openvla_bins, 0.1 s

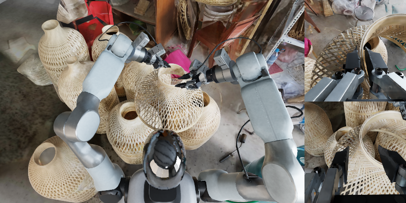R 117 -87 809, -70 10 70, 38 -79 49, 41. L 87 -182 926, 73 14 66, 30 81 -50, 10. Camera 1614, -1 -53 -85

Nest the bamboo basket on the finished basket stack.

130 127 126 129 128 129 115 116 127 129 128 125 124 0
